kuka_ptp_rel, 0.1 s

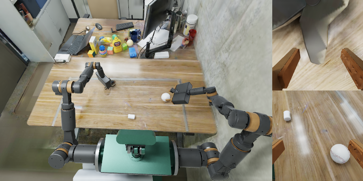R joints 67 87 78 111 60 58 -122, 394 -208 227, 24 67 -70, 94 -34 -1, 72. L joints -43 92 93 -70 -5 -63 -132, 579 292 33, 0 -1 -100, -71 -71 1, 46. Camera -95 -14 1099, 51 3 -86, 4 -100 -2

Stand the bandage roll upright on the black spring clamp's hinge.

L: PTP_REL {A1 0.00, A2 0.11, A3 0.01, A4 0.89, A5 -0.05, A6 -1.08, A7 -0.04}
L: GRIP(54.7)
